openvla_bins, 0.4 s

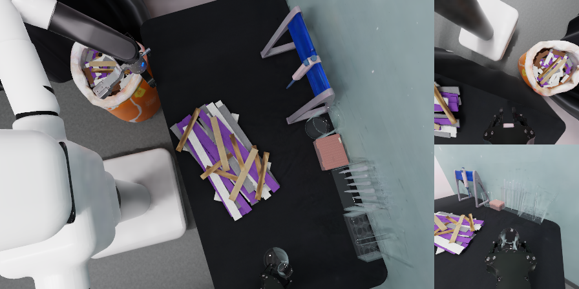R 201 385 965, 62 -69 38, 77 63 -10, 39. L -244 -230 1135, 7 16 98, -65 -74 16, 27. Camera 1154, 0 -16 -99

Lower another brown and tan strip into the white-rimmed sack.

128 128 128 128 128 128 0 163 158 116 130 124 97 97
